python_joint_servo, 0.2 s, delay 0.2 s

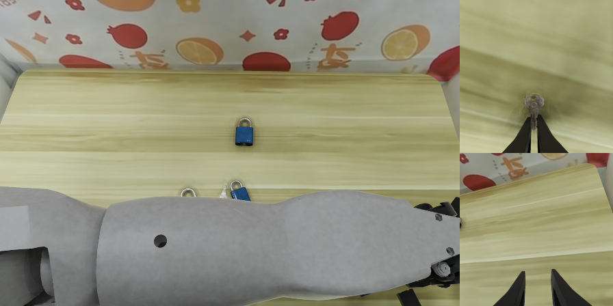R joints 38 -13 -23 124 -32 -38 16, 380 -371 130, 83 20 -53, 4 -95 -30, 23. L joints 42 0 -90 -83 -48 15 84, 313 -259 12, 1 -1 -100, -32 95 -1, 6. Camera 242 -56 561, 44 2 -90, 3 -100 -1
right.servo_j([0.660, -0.231, -0.404, 2.163, -0.563, -0.660, 0.276])
right.gripper.move(0.023)
left.servo_j([0.725, 0.003, -1.577, -1.452, -0.831, 0.257, 1.463])
left.gripper.move(0.006)

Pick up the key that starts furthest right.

right.servo_j([0.606, -0.142, -0.372, 2.127, -0.718, -0.705, 0.246])
left.servo_j([0.738, 0.147, -1.422, -1.552, -0.692, 0.111, 1.339])
left.gripper.move(0.000)
